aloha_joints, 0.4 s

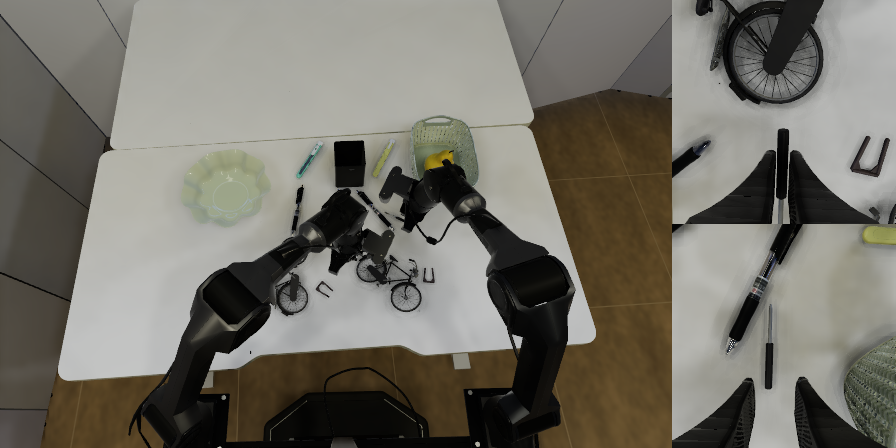R joints 16 121 -89 5 48 -51, 443 -151 80, 23 15 -96, 89 -44 14, 21. L joints -44 129 -106 1 70 71, 334 -8 70, 0 -3 -100, -91 42 -1, 5. Camera 3 14 960, 42 0 -91, -1 -100 -1
[-0.762, 2.254, -1.844, 0.009, 1.215, 1.245, 0.05, 0.283, 2.120, -1.557, 0.085, 0.838, -0.882, 0.21]

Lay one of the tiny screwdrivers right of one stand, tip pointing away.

[-0.833, 2.217, -1.730, 0.067, 1.213, 1.525, 0.00, 0.373, 2.403, -2.008, -0.116, 1.195, -0.841, 0.21]
